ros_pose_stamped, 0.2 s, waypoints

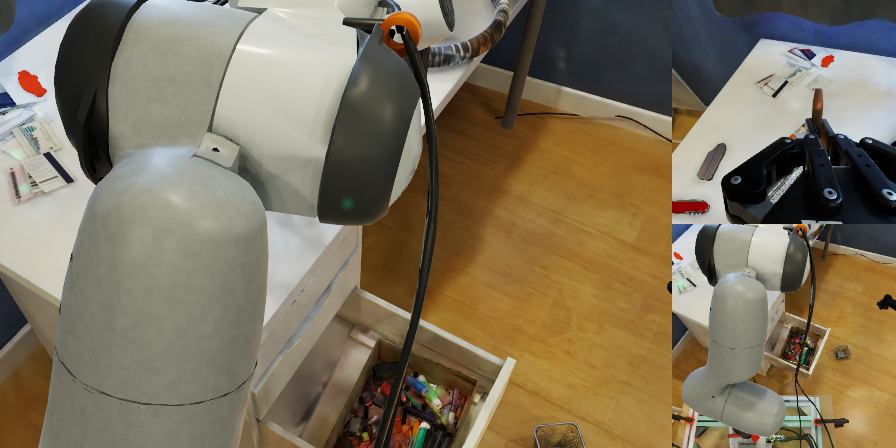R 677 89 222, 14 85 -52, 99 -17 -1, 10. Camera -94 -152 900, 62 6 -78, 10 -99 0
pose: {position: {x: 0.6770, y: 0.0893, z: 0.2220}, orientation: {x: -0.667, y: -0.559, z: -0.373, w: 0.321}}
gripper: {position: 0.0102}

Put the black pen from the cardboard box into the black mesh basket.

pose: {position: {x: 0.6787, y: 0.0881, z: 0.2207}, orientation: {x: -0.666, y: -0.559, z: -0.379, w: 0.318}}
gripper: {position: 0.0000}
